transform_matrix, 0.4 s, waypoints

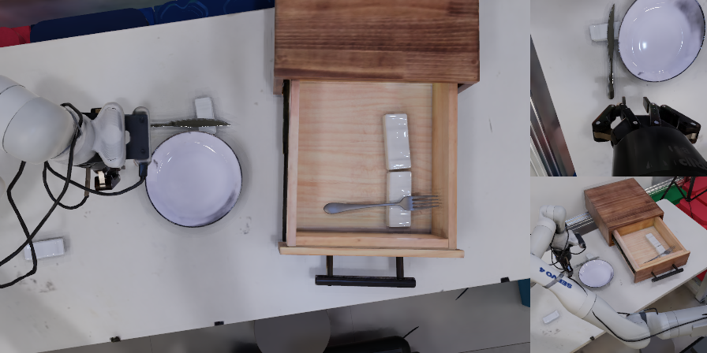R 446 370 66, 1 -1 -100, -94 -34 -1, 45. Camera 418 83 1003, 7 2 -100, 27 -96 0
matrix: 0.344 -0.939 0.015 0.446 -0.939 -0.344 -0.009 0.370 0.013 -0.011 -1.000 0.066; gripper: 0.045

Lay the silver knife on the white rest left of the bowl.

matrix: 0.309 -0.951 -0.001 0.527 -0.951 -0.309 -0.002 0.329 0.001 0.002 -1.000 0.071; gripper: 0.046
